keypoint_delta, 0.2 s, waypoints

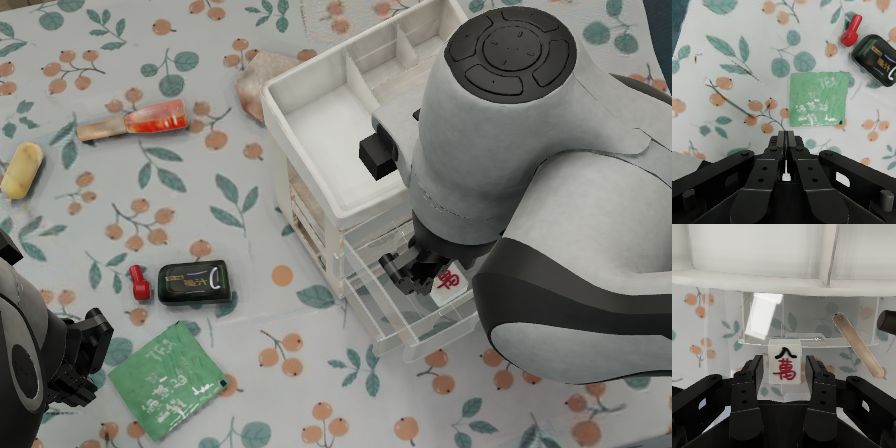R 98 709 274, 1 100 0, 85 -1 53, 40. L -228 731 167, 12 99 -3, 77 -7 63, 1. Camera 876, 0 91 41, 100 0 0

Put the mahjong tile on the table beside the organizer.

R500509500500500500500501500 L500500500497501498504500503
